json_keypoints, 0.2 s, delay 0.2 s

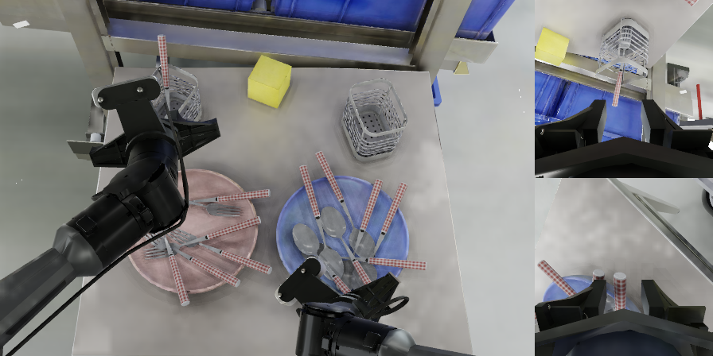R 180 -154 49, 31 -37 -88, -58 66 -48, 36. L 406 140 195, 78 12 -62, -23 97 -10, 36. Camera -2 8 860, 44 -3 -90, 1 -100 3
{"right": {"points": [143.6, -110.2, 154.4, 196.6, -172.5, 62.3, 164.3, -135.6, 35.7]}, "left": {"points": [312.8, 125.1, 269.3, 399.3, 167.0, 192.1, 412.5, 112.5, 197.8]}}

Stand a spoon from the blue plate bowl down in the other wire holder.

{"right": {"points": [145.7, -114.3, 151.5, 198.1, -177.7, 59.7, 166.0, -140.3, 32.8]}, "left": {"points": [312.7, 125.0, 269.3, 399.2, 166.9, 192.2, 412.4, 112.4, 198.0]}}
